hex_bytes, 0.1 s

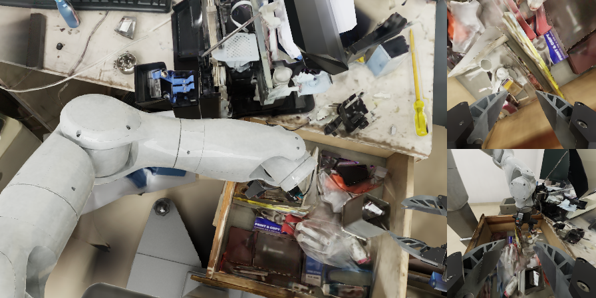R 317 652 81, -79 47 39, 44 -1 90, 55. L 106 871 209, 0 100 7, -75 5 -65, 51. Camera 786, 0 95 31, 100 0 0

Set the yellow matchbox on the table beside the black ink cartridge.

8008008008008008004BC7F37E87EE8218696E0595
